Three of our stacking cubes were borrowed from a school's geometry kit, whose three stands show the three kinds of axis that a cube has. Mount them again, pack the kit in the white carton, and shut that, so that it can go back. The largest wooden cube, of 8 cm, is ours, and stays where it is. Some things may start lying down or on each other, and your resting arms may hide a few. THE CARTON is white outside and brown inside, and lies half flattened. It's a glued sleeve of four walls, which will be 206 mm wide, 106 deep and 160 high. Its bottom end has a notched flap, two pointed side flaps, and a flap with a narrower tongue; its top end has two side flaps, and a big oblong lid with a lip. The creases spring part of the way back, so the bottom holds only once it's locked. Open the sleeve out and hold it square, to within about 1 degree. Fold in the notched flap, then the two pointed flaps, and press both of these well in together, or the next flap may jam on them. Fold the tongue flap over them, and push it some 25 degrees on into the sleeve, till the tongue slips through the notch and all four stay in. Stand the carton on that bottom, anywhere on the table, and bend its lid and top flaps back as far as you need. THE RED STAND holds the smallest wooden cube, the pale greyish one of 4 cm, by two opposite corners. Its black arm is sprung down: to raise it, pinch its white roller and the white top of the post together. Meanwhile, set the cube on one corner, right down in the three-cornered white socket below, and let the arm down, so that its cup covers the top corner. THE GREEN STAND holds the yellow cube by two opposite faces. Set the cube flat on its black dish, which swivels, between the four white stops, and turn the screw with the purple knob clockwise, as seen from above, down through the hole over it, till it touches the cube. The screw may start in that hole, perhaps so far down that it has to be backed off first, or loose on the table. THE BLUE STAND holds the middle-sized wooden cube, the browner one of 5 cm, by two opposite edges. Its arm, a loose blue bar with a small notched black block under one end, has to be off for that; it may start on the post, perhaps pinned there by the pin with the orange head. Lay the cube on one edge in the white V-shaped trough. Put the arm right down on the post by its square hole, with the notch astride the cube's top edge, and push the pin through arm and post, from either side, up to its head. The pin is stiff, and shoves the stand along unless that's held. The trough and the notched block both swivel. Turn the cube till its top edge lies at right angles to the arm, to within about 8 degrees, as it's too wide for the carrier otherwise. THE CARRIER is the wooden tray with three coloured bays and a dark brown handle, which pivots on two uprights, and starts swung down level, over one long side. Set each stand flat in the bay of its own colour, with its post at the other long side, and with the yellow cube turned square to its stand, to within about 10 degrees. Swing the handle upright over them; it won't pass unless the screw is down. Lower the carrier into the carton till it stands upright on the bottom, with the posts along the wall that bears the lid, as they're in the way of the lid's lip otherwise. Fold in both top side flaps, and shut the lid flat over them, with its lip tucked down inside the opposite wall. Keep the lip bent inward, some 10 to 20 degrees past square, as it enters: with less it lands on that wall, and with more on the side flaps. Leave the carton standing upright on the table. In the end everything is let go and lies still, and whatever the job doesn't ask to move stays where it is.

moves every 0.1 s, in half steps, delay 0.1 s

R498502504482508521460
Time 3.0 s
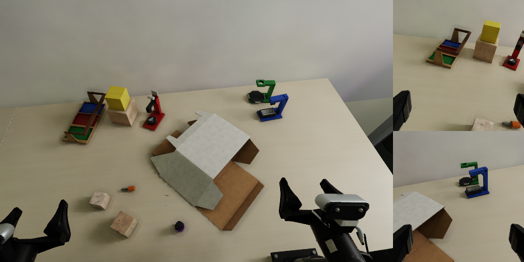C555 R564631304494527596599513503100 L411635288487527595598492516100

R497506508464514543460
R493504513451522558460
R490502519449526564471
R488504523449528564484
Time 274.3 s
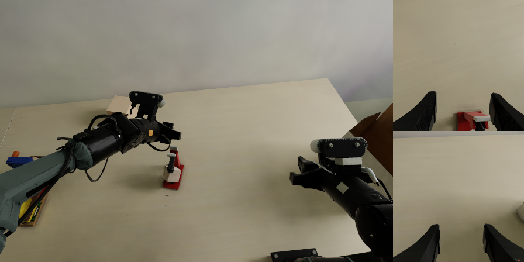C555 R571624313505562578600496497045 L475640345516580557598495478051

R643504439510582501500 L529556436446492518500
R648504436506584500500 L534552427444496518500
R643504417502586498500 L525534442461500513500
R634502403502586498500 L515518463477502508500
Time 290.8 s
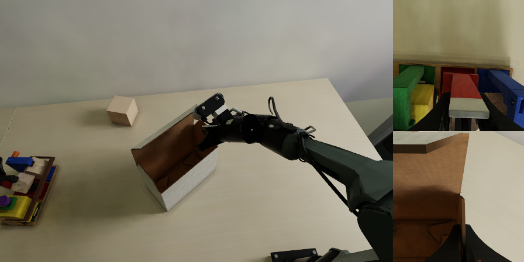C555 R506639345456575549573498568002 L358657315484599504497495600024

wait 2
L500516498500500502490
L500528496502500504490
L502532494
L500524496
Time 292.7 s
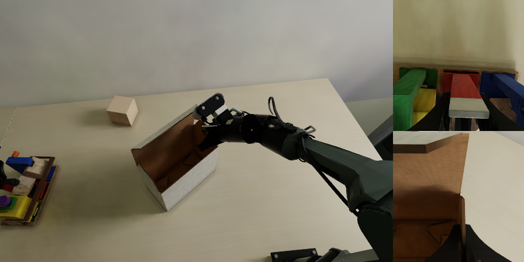C555 R506639345456575549573498568002 L357660313483598505496494600024

L508508505491500515490
L514512505489500515490
L512512505493500509490
L508514503496500506490
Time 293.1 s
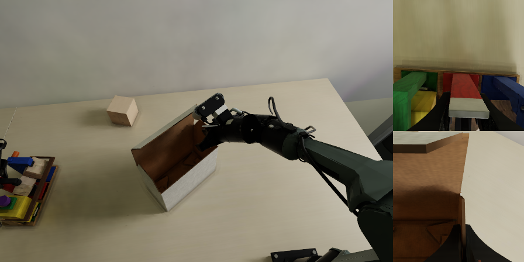C555 R506639345456575549573498568002 L358660314475597500497499600024

L504512500
L504512500
L504512498
L504510498
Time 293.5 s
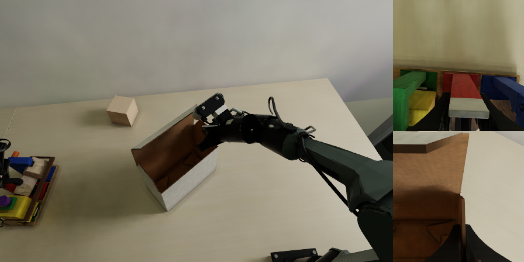C555 R506639345456575549573498568002 L358660315474596500496499600024

L502510498
L502510498
L502510498
L500506498
hold
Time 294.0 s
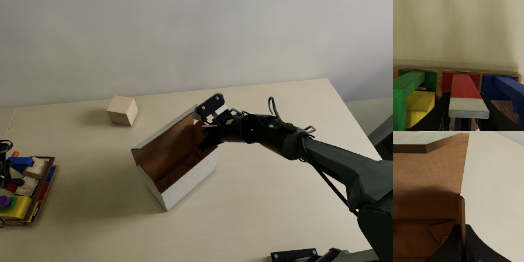C555 R506639345456575549573498568002 L359662315474596500497499600024

hold
hold
L500500498498500498514
L500500498500500498513
L500500500500500500509
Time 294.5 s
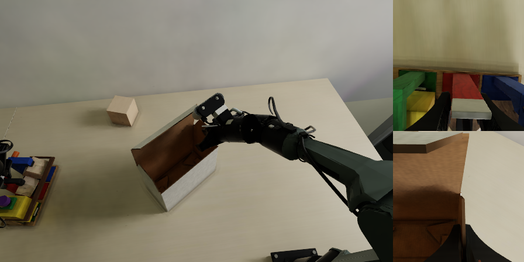C555 R506639345456575549573498568002 L359662315474596500497499600035

hold
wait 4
L508458499
L516418497
L530388502502506500500
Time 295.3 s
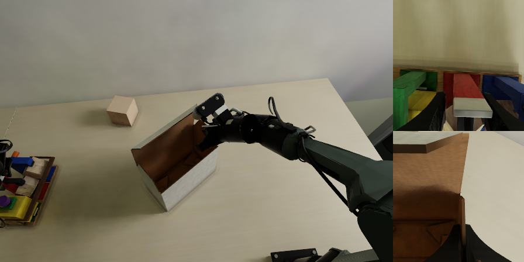C555 R506639345456575549573498568002 L359658314473596499497500600035

L544380508502512498500
L581402517504540496500
L614424523506564495500
L639442523508582497500
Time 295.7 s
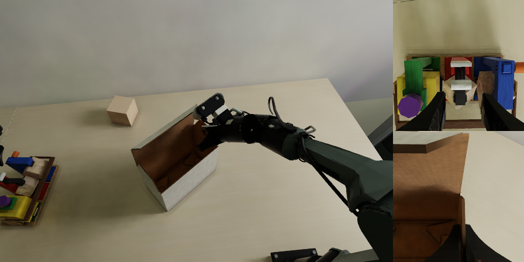C555 R506639345456575549573498568002 L369640316474596505514499599035

L647452516508588497500
L646458504510590497500
L643460496512590499500
L640462485514592501465
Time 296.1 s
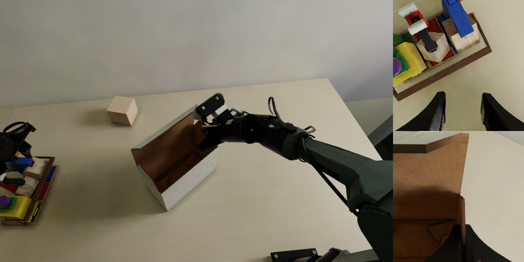C555 R506639345456575549573498568002 L392633317482596520560494580035

L638464481516592501465
L633466471518592501480
L629468462518590501500
L624472454520590502500
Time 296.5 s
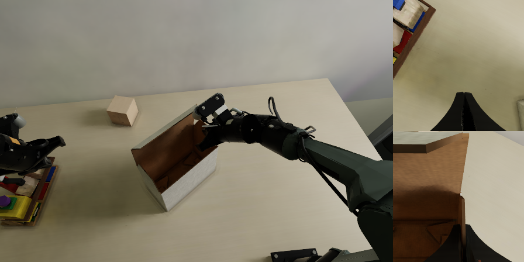C555 R506639345456575549573498568002 L414628311496594533592491538000

L621474448522590502500
L613476439524590502500
L608478433526590502500
L600480426528588500500
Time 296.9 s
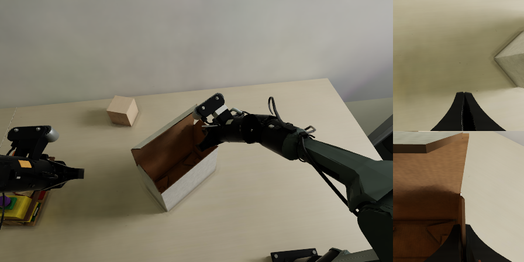C555 R506639345456575549573498568002 L431624300514590540599491487000

L595484423530588500500
L589486439528578498500
L588488455526570498500
L591490493522554498500
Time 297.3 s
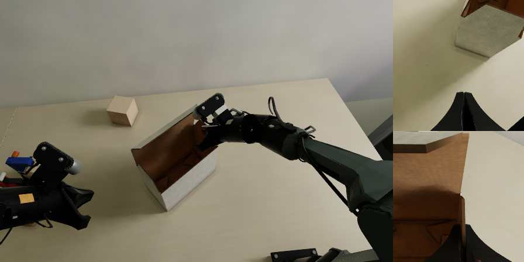C555 R506639345456575549573498568002 L444623290530586542584496447000

L597492522518540495500
L603494565512522495500
L609494595508512495500
L611492615508504495500
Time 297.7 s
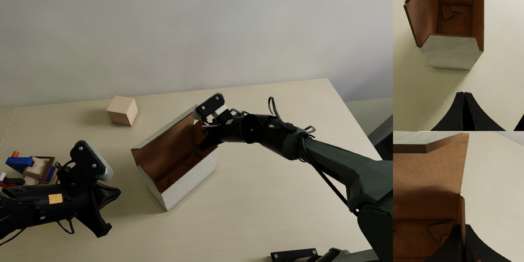C555 R506639345456575549573498568002 L458623294540583540570500429000

L610494621506500495500
L576490582506498495500
L541490541506498495500
L517490513504498496500
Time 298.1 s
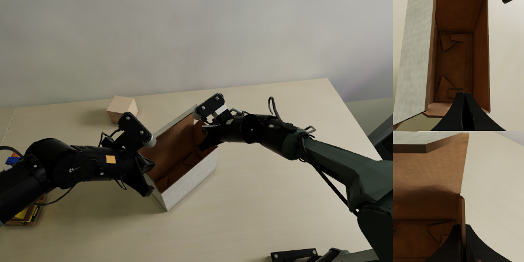C555 R506639345456575549573498568002 L473625310541582540569501428000

L509490507
L509490507
L507490507
L508492505
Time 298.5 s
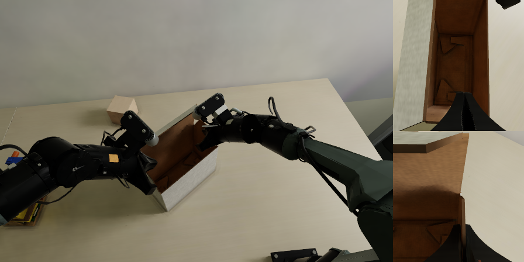C555 R506639345456575549573498568002 L474624310541582540570501428000

L504494504
L502498502
hold
hold
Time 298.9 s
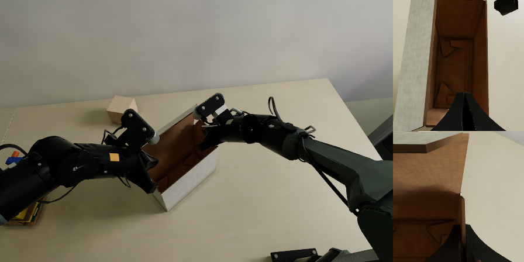C555 R506639345456575549573498568002 L475624311542581541570501428000

hold
R502502502489500509498 L500526500
R504504502480500518498 L498550500
R504504502472498528498 L496572498500502502500
R502504500469496532498 L497582494
R500506498467494531498 L498556494
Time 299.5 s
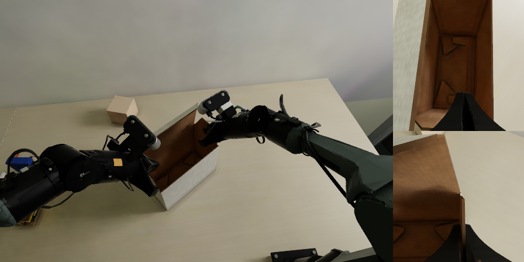C555 R506640347448574543573512567002 L474631311541581542570502428000

R498506496467494533498 L500528496
R497506492467492533498 L499516492
R497506490467492533498 L497514492
R497504492476494524498 L474516474
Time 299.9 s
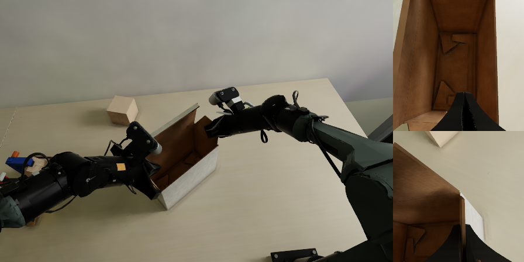C555 R507640348434569529568539562002 L475635312542580543570502428000

R495504490485494513498 L449518456
R495504490492494505498 L449514456
R495504488494494503498 L445518455
R497504490496496504498 L442524449
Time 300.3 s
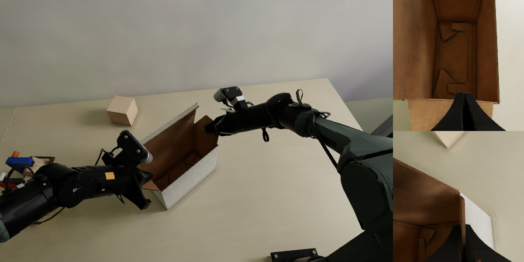C555 R507640348430567526566545561002 L468637306542580542569502428000

R497504490496496502498 L450524454
R497504490 L470516471
R499504492 L485508487
R498504494 L491506493
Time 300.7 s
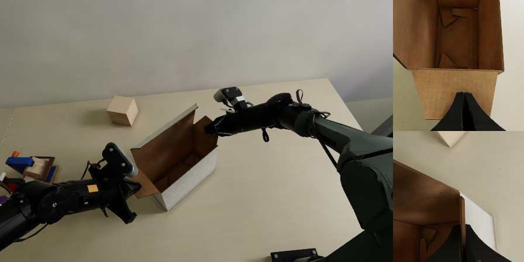C555 R507640347429566525565546561002 L463639301542581542569502427000

R498504496 L493504493
R498502496 L511492515
R498502496 L527480536
R500502496 L534474547
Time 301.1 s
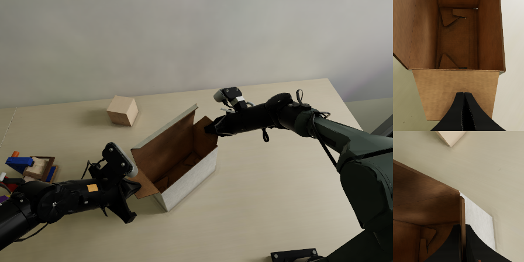C555 R507640347429566524564546561002 L463639302542581542569501428000

L535476561
L535484567
L524490550
L512494525
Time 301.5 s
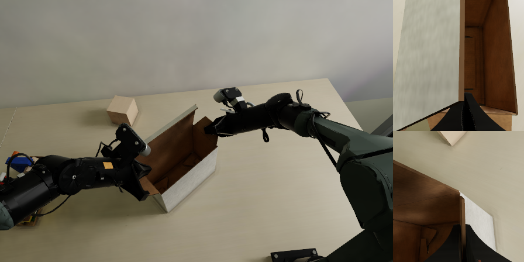C555 R506640347429566524564547561002 L469636313542581542569501428000

L501498508
L482492521
L465484539
L454482552
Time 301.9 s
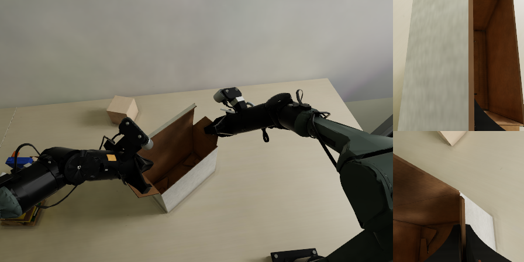C555 R507640347429566524564547561002 L467635317541581541569501428000

L451484554
L469490536
L473502532
L473510532500502500500
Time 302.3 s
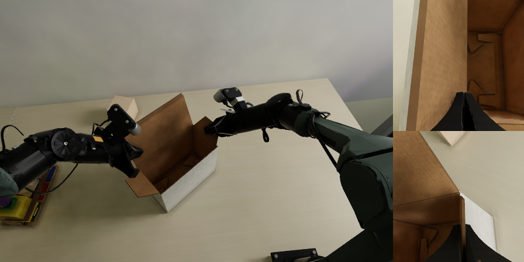C555 R507640347429566524564547561002 L462634323542581541569501428000

L471514536
L478508528
L482510523
L482514521
